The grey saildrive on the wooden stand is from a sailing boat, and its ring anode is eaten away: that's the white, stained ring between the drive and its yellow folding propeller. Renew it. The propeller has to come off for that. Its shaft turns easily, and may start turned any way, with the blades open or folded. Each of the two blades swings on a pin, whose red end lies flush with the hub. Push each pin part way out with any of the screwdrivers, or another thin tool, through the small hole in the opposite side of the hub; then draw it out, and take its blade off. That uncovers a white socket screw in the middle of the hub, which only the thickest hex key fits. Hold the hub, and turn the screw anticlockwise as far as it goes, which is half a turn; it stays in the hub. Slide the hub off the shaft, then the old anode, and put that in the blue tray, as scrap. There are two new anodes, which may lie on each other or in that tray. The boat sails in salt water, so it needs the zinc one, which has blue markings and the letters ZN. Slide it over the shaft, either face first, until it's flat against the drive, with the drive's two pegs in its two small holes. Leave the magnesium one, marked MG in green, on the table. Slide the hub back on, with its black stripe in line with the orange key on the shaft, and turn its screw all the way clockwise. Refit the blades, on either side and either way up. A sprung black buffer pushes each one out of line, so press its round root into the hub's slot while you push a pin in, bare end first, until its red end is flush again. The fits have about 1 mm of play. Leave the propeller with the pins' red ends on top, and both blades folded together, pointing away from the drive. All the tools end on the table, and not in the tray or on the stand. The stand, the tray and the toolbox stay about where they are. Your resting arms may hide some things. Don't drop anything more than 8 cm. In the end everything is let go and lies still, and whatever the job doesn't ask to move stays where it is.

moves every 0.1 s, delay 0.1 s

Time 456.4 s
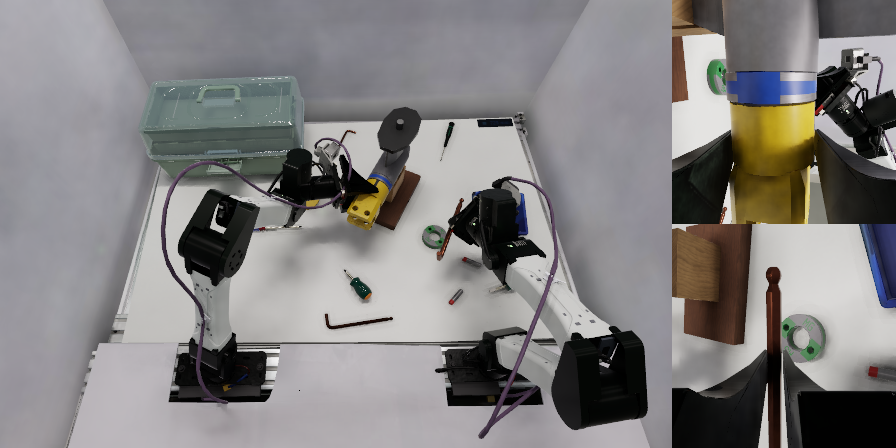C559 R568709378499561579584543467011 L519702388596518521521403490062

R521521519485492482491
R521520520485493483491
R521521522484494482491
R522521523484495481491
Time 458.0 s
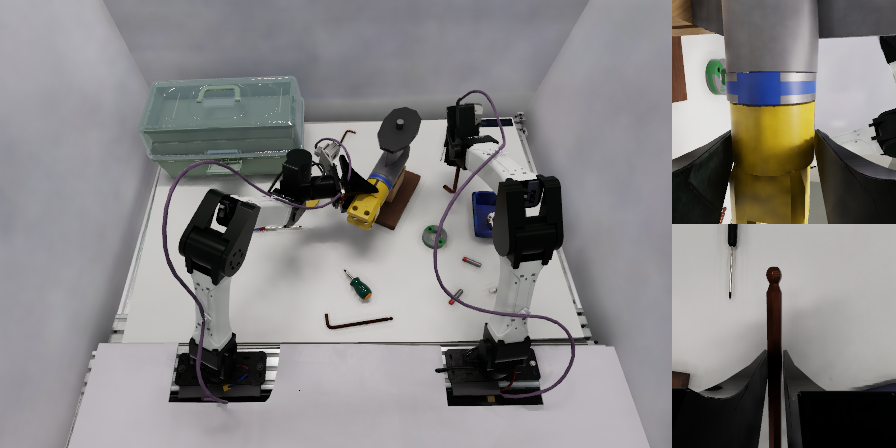C559 R580718430531568567595484472011 L519702388596518521520403490062

R500544490485499492491
R501544486486499494491
R501538483488499496491
R501532485491499497491
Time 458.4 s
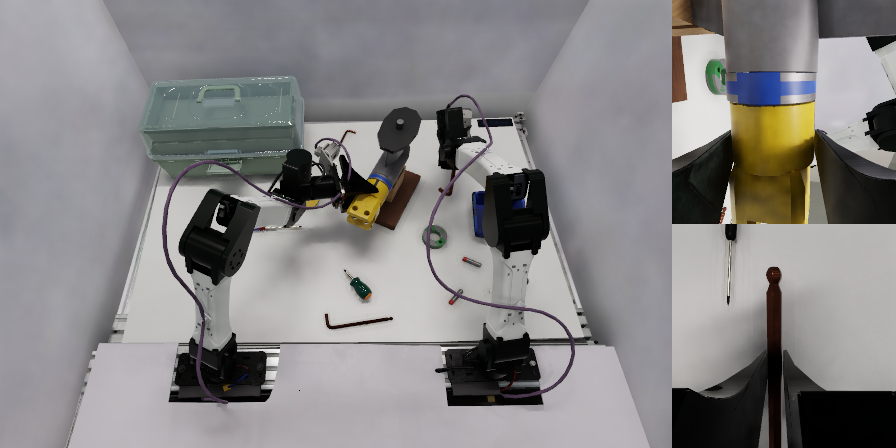C559 R579727433534570563594477474011 L519702388596518521520403490062

R500528484491499497491
R501529481490499497491
R501529479488499497491
R501528479488499497491
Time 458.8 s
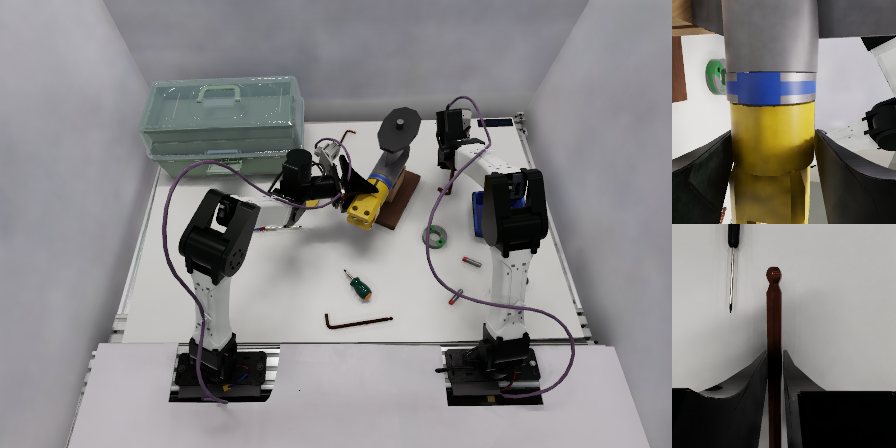C559 R579727434534568565594478473011 L519702388596518521520403490062

R501527479488499497531
R501527479488499497531
R501525479488499497527
R500522481490499498500
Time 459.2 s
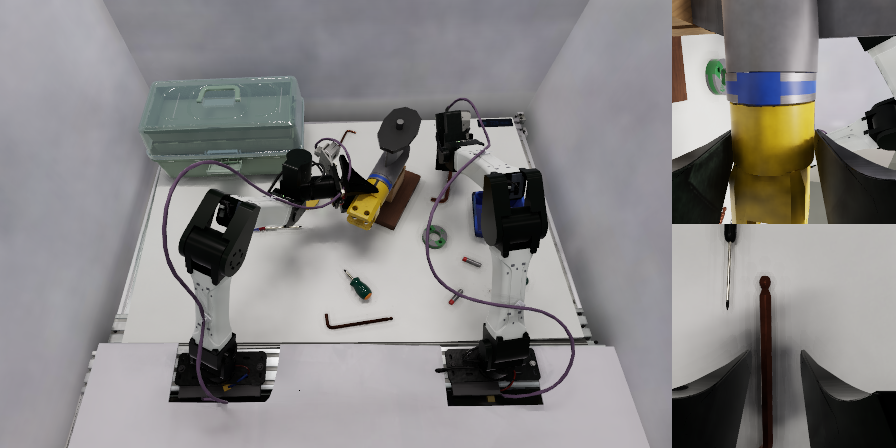C559 R579730433535569563594476474040 L519702388596518521520403490062

R500516485492500498500
R500508490495500499500
R501501496
hold
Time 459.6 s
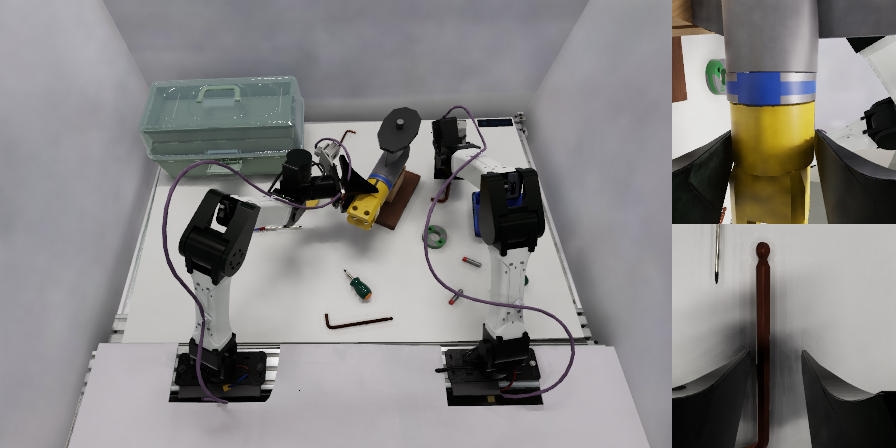C559 R579734429536573558593473476040 L519702388596518521520403490062

R500498501
R499489499
R498482498
R497477496
R497477496
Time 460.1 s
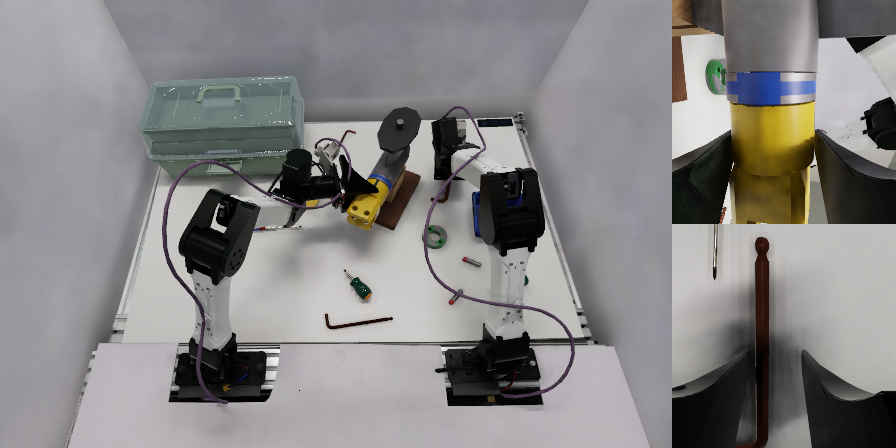C559 R579734428537574557593472477040 L519702388596518521520403490062

R497473497
R497469499
R497466501504500502500
R496464503505500502500
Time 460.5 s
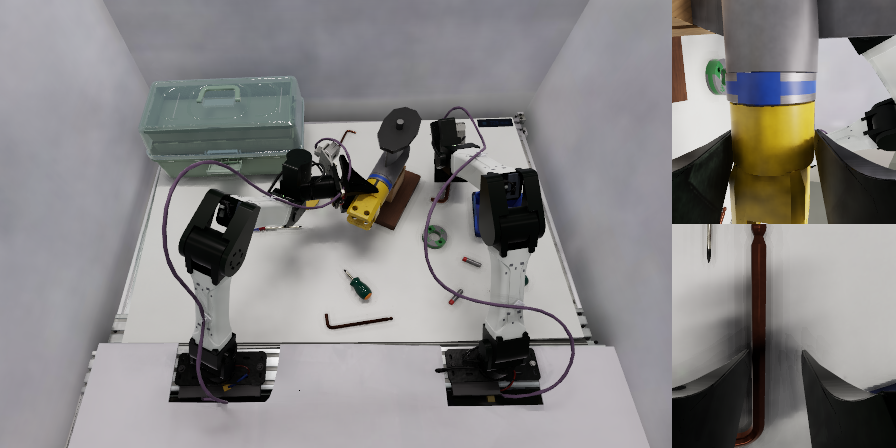C559 R579735425537576554593470478040 L519702388596518521520403490062

R495461506506500502500
R494459508507500502500
R494458509508500502500
R495460510509501502500
